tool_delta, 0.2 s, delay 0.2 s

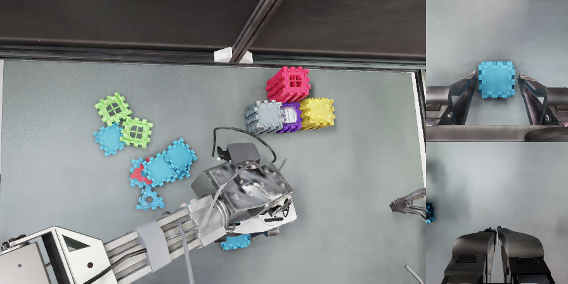R 448 608 10, -43 90 6, 90 43 7, 0. L 181 679 -32, 3 95 -32, -99 -1 -11, 54. Camera 713, 20 96 17, 98 -20 0

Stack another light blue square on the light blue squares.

L486512467500500485501
